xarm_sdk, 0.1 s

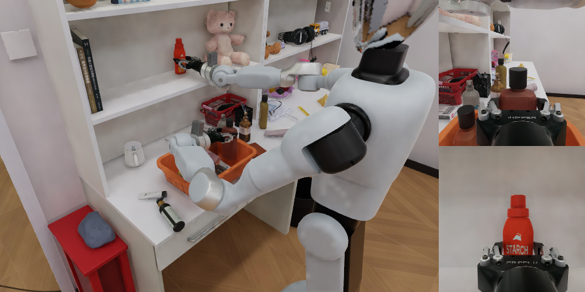R 928 -252 419, 99 -8 8, -8 -100 -1, 57. L 552 -177 177, 0 -98 -19, -100 0 2, 70. Camera -159 778 835, 54 -66 -53, -78 -63 0
right.set_servo_cartesian([928.0, -251.9, 418.8, -6.7, -85.5, -178.0])
right.set_gripper_position(477)
left.set_servo_cartesian([552.2, -177.3, 177.1, 173.8, -79.2, -83.9])
left.set_gripper_position(582)

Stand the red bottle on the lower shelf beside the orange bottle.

right.set_servo_cartesian([928.0, -252.0, 418.8, -6.6, -85.5, -178.1])
right.set_gripper_position(280)
left.set_servo_cartesian([551.2, -176.1, 216.6, 181.1, -79.9, -91.7])
left.set_gripper_position(383)
